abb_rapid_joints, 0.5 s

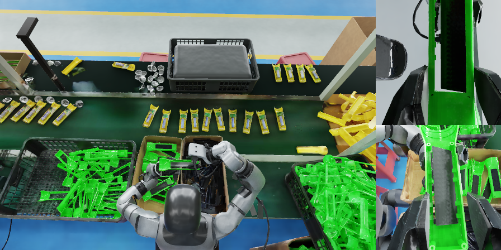R joints -106 -59 34 -5 69 78 60, 232 -1 348, -3 75 -66, 100 0 -5, 36. L joints -41 50 -48 -6 85 46 71, 226 58 328, -12 -61 78, 98 3 18, 41. Camera -97 0 1197, 51 1 -86, 3 -100 1
T_ROB_R: MoveAbsJ [-106.2,-59.4,34.5,-4.8,68.6,77.7,60.2], vmax, fine, tool0;
T_ROB_R: g_MoveTo 36.3;
T_ROB_L: MoveAbsJ [-40.7,50.3,-48.2,-6.1,84.7,46.1,70.9], vmax, fine, tool0;
T_ROB_L: g_MoveTo 41.5;

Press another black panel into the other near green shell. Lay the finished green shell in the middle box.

T_ROB_R: MoveAbsJ [-106.8,-57.3,34.2,-3.9,69.3,77.6,58.9], vmax, fine, tool0;
T_ROB_R: g_MoveTo 0.0;
T_ROB_L: g_MoveTo 0.0;
